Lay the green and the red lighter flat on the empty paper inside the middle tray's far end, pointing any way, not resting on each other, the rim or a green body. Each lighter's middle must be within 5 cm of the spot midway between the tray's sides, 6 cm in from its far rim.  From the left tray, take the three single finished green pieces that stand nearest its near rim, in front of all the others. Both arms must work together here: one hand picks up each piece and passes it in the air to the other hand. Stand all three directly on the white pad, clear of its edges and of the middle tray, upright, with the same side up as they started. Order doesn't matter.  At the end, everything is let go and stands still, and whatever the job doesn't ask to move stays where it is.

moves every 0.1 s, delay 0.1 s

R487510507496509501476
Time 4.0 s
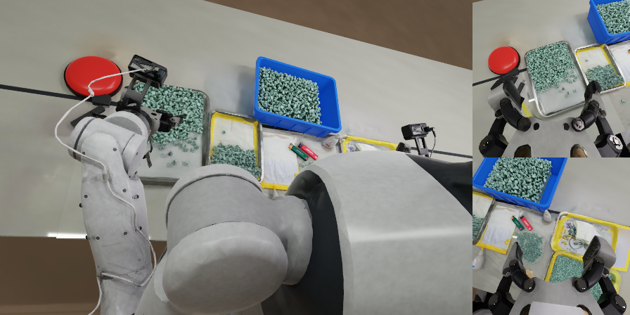C558 R664657359478561576596499528121e674631235 L493648357523556580596499473120e502637235

R474521513492517502476
R457524517492518503485
R456524519492520503500
R453525520492520504500
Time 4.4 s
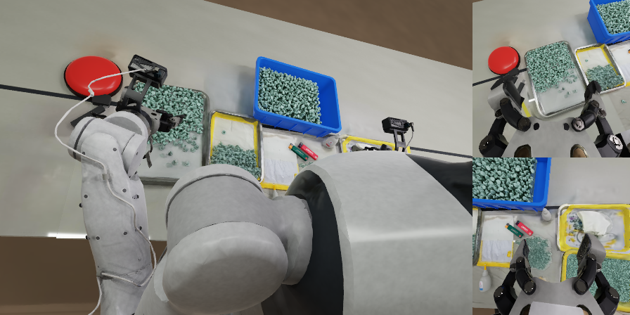C558 R654668364502571570600502496097e668639246 L493648357523556580596499473120e502637235

R454526521491521504500
R455526522491521504500
R455525523491520504500
R460529519491520504500
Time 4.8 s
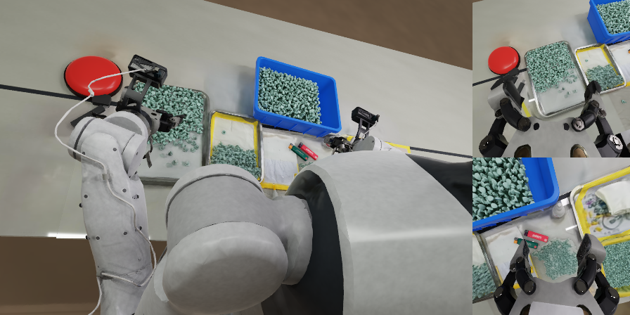C558 R638680371521581555593502462097e651649264 L493648357523556580596499473120e502637235

R465533517491520503500e431504535
R478532510493515502500e438500519
R487530503494511504500
R499517501497506501500
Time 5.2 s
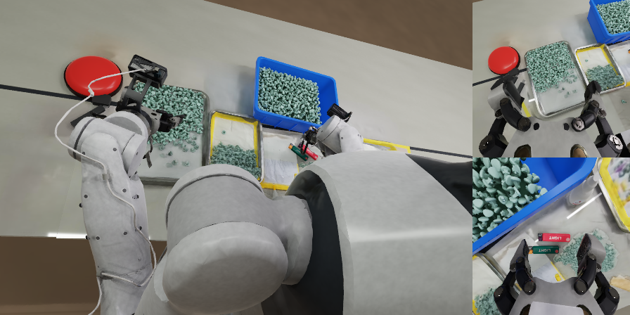C558 R628693375529587541581500442097e632650274 L493648357523556580596499473120e502637235

R500505501e491499501
Re493499499
hold
hold
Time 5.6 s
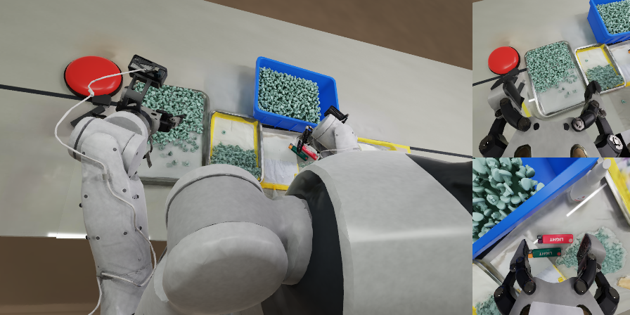C558 R628694375529587540581500441097e629650275 L493648357523556580596499473120e502637235

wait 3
R501506500
R501512500
R501515499499501500495e481497495
R501513499500501500495e475496494
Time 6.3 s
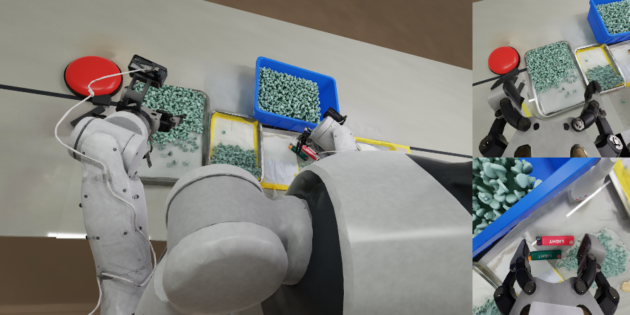C558 R629697376531586541581499441095e627650274 L493648357523556580596499473120e502637235

R498509497500501502484
R499504497499501501484
R500500500500500500484
R499500500500500500484
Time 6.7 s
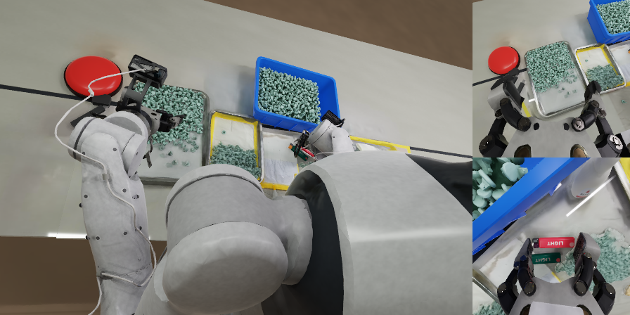C558 R629699375530587540580500440082e623649272 L493648357523556580596499473120e502637235

R499500500500500500492
R499500500500500500492
R499490500500500500492
R499480500
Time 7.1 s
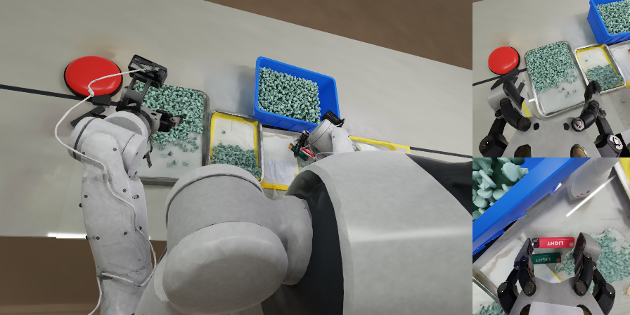C558 R629699374531587539580499440082e622649273 L493648357523556580596499473120e502637235

R495470503
R494479504e490497503 Le500500500
R492477504e488497504
R495485501
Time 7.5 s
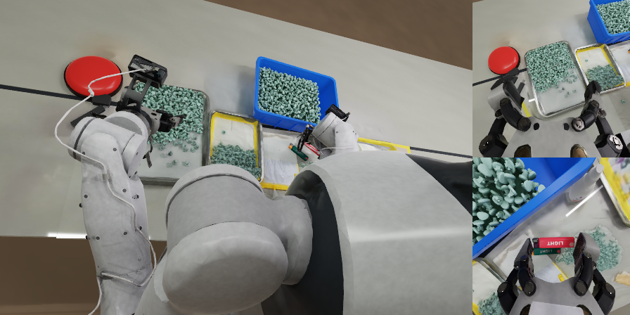C558 R627690374531587539580499440082e620648273 L493648357523556580596499473120e502637235

R497491503
R499498501
R499498501
R499498501
R499498501
R499498501
R499499501
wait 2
R481499505500495500490
R481499505500495500490e502500504 Le500500500
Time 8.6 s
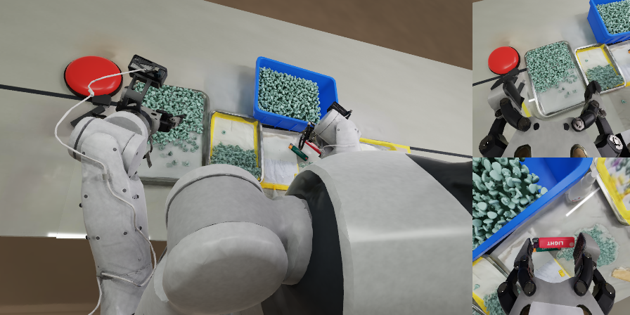C558 R625688375529587540581499442082e619648274 L493648357523556580596499473120e502637235

R473498506500493501490
R484499504500495500490e500500503 Le500500500
R469499506500492500490e495498505
R455499509500489500490
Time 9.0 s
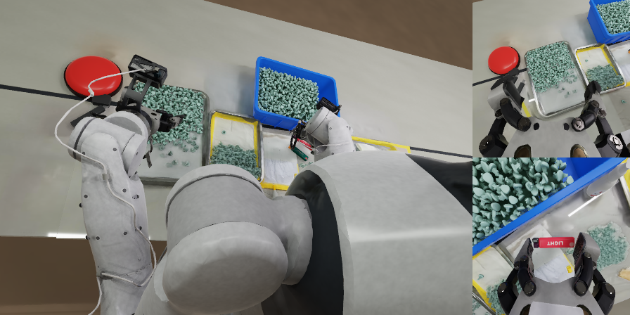C558 R615688377526587543586500449082e618647276 L493648357523556580596499473120e502637235

R467499507500492500490e498498508 Le500500500
R468499507500491500490
R480499506500494499490e500499507 Le500500500
R468498507500492500490
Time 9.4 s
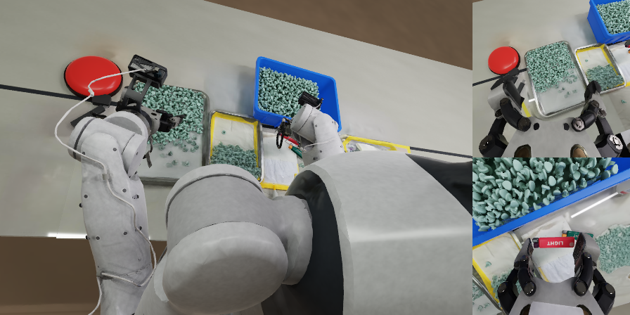C558 R601687379520587545592500461082e616647279 L493648357523556580596499473120e502637235

R478499505501494500490e498498507 Le500500500
R467499507501491500490
R457499510500489500490
R467498507500492500490e494495512 Le500500500
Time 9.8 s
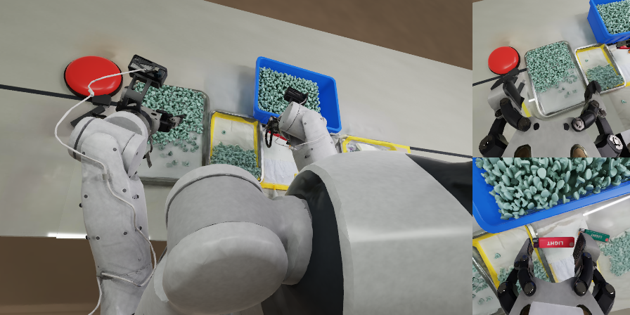C558 R587687381514587548596500473082e614645282 L493648357523556580596499473120e502637235

R468497507500492500490
R458499509500489500490
R446499512501486500490
R446500513501486500490
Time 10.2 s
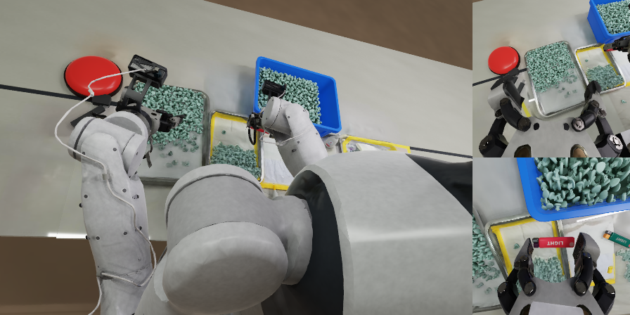C558 R570687384506587550599500488082e610642288 L493648357523556580596499473120e502637235

R460512512500490500490
R473521513500494500490e497488524
R488525509e503493521
R500520510
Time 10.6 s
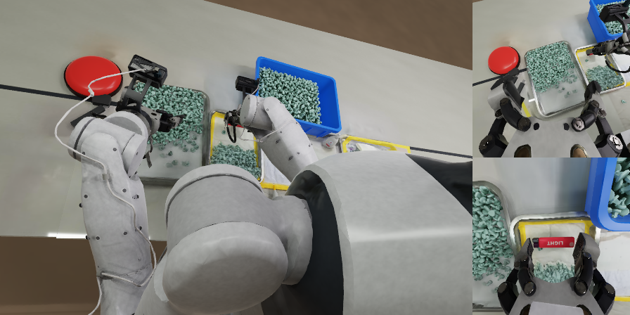C558 R557694388500587550600501498082e606637295 L493648357523556580596499473120e502637235

R503515506
R502512503
R500505502
Re503499506
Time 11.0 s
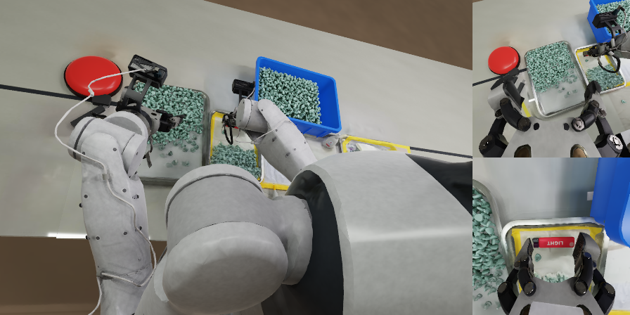C558 R557698390501586550600500498082e606636298 L493648357523556580596499473120e502637235

Re504499505
R502501502
hold
hold
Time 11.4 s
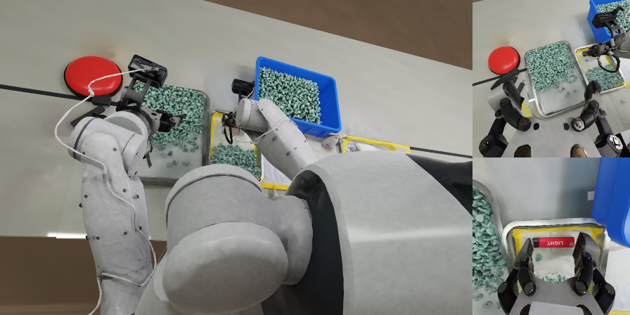C558 R557698390501586550600500498082e607636299 L493648357523556580596499473120e502637235

hold
hold
R501501499500501500514
R501501499500500500514
R500501499499500500510
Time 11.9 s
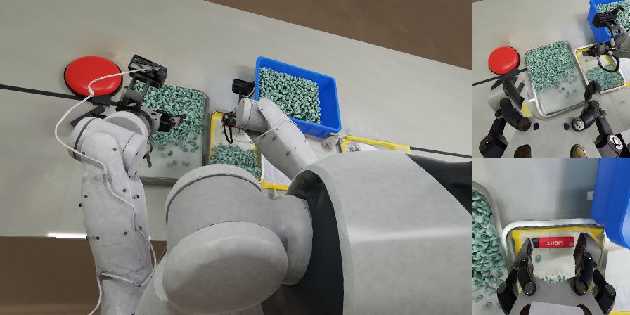C558 R557699390501586550600500498092e607636299 L493648357523556580596499473120e502637235

hold
hold
R500498501
hold
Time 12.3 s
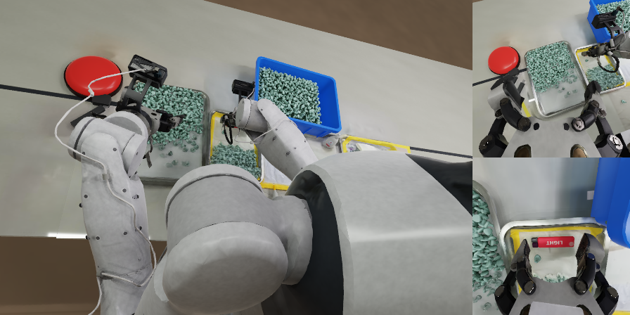C558 R557699390501587549600500498094e607636299 L493648357523556580596499473120e502637235

R500486497501499500500
R500473493
R512466488501490500500 L507513495498510502460
R525466483500481500500 L514527491496520505460
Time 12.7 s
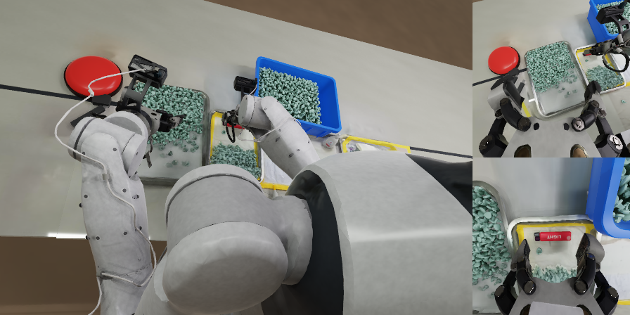C558 R558690387497587549600500505094e613639297 L495649357527556578594500467108e499637236

R542479484501480500492 L514536488495522506460
R548491484501479500492e561519485 L516535488495523505460
R554500484501479499484e563513484 L516536488494523505460e457482507
R556499487501480499484 L515534489494523506460e453480511
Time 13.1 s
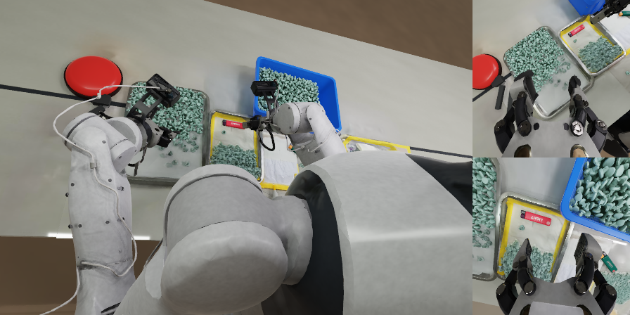C558 R576684381481587546593500537083e634646292 L502663353546563562578504438047e489633237

R555500486501480500484 L514537486494524507475
R556500486501480500484 L515536488495524506489
R556501486500480499484 L514535491495523505500e452472531
R556500487501480499484 L512536490494524506500e447463540
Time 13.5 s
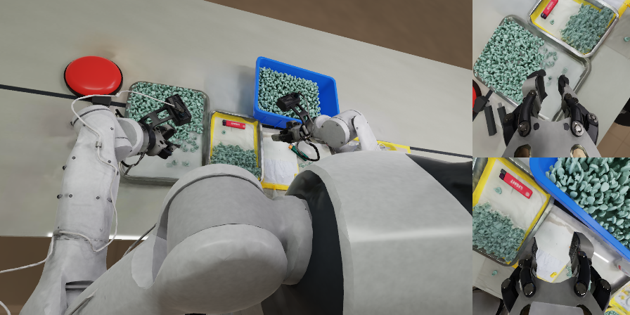C558 R597684375467587537576501565058e657645286 L509677348559571539551504414022e472626246

R552506489501481499484e556480490 L506537490494522507500
R548513488500482499484e551477492 L504533493495520506500
R532522493500487498488 L501525497496516504500e480477542
R516526497500493498493 L497519500497512504500e486481535
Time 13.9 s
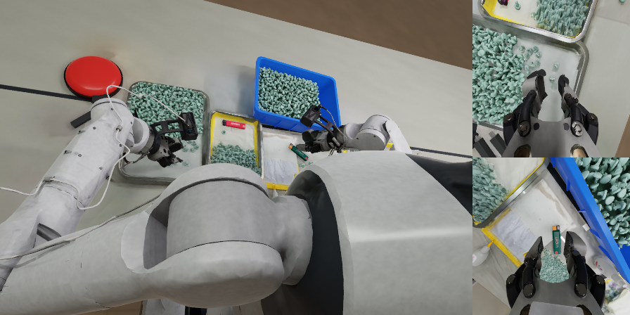C558 R614689372459586529557500582037e674640284 L512690345562577516525500403022e459615260

R504517496499497499500 L496511501499506503500
R501507497 L499503501
hold
hold
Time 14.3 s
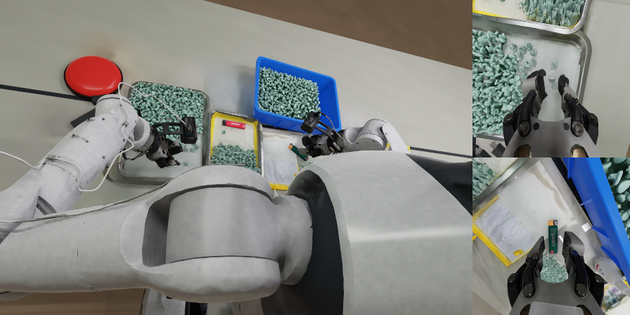C558 R615693371459587528555500583035e675639283 L511693345561579512519500402022e456612267

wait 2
R500506499 L499505501
R501512498500501500500 L499511501
R501515497 L500512500500499500494
R500514497 L501510500500499499494e496493509
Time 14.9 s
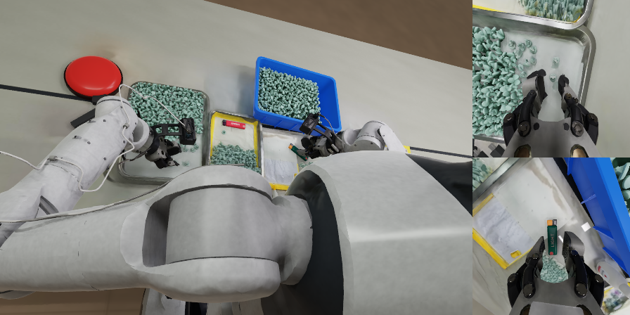C558 R616696371459587528556499583035e675639283 L511696345560579512520500402020e456612268

R499508498500500500494 L501506500500500499489e495491510
R499503498500500500494 L497503499499501501490
R499500499500500501488 L500500500500500500492
R499500500500500501488 L500500500500500500495
